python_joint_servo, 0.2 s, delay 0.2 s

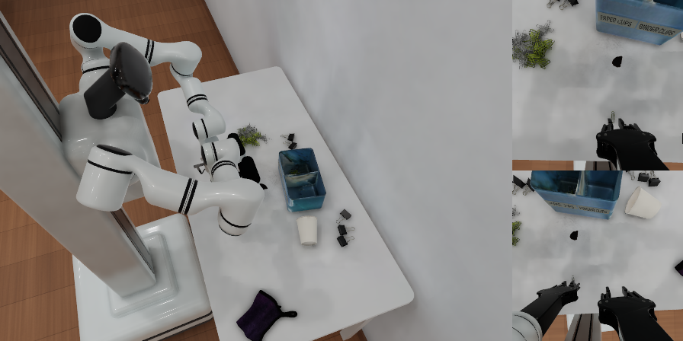R joints 56 84 -152 -108 64 75 90, 222 -148 92, 0 0 -100, 1 -100 0, 35. L joints -77 -117 154 69 -66 -70 -90, 229 -13 41, 0 0 -100, 2 -100 0, 20. Camera 129 -678 1088, 20 54 -82, 94 -34 0
right.servo_j([0.985, 1.474, -2.656, -1.888, 1.113, 1.308, 1.572])
right.gripper.move(0.035)
left.servo_j([-1.346, -2.039, 2.691, 1.204, -1.159, -1.216, -1.564])
left.gripper.move(0.020)

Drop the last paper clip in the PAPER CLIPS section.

right.gripper.move(0.033)
left.servo_j([-1.320, -2.112, 2.747, 1.060, -1.160, -1.122, -1.501])
left.gripper.move(0.019)
